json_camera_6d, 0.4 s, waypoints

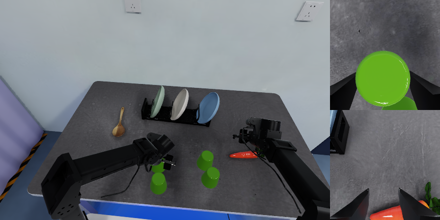R 376 115 778, 6 -4 100, 99 10 -5, 37. L -33 230 774, 8 35 93, 96 21 -17, 63. Camera 798, 2 -69 -72
{"right": {"position": [0.376, 0.115, 0.778], "rotation": [0.102, -0.994, -0.049, 0.993, 0.105, -0.053], "gripper": 0.037}, "left": {"position": [-0.033, 0.230, 0.774], "rotation": [0.259, -0.910, 0.323, 0.963, 0.215, -0.165], "gripper": 0.063}}

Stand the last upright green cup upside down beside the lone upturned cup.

{"right": {"position": [0.377, 0.115, 0.778], "rotation": [0.095, -0.994, -0.056, 0.993, 0.098, -0.058], "gripper": 0.036}, "left": {"position": [-0.034, 0.239, 0.786], "rotation": [0.255, -0.915, 0.314, 0.964, 0.213, -0.161], "gripper": 0.046}}
